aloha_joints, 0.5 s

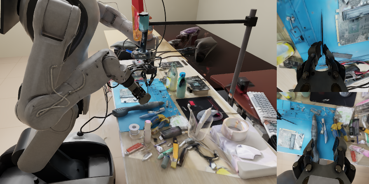R joints -104 -57 63 -140 -84 35 68, 298 -161 113, 62 8 -78, 13 -99 0, 66. L joints 26 -55 -7 -82 54 -53 -34, 378 92 30, -10 -39 -92, -96 27 -1, 4. Camera 112 -942 618, 17 84 -51, 98 -20 0
[0.457, -0.957, -0.117, -1.433, 0.939, -0.918, -0.585, 0.03, -1.817, -0.993, 1.106, -2.443, -1.469, 0.607, 1.180, 0.55]

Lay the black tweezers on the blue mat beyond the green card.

[0.415, -0.966, -0.051, -1.423, 0.933, -0.893, -0.555, 0.00, -1.817, -0.993, 1.106, -2.443, -1.469, 0.607, 1.180, 0.55]
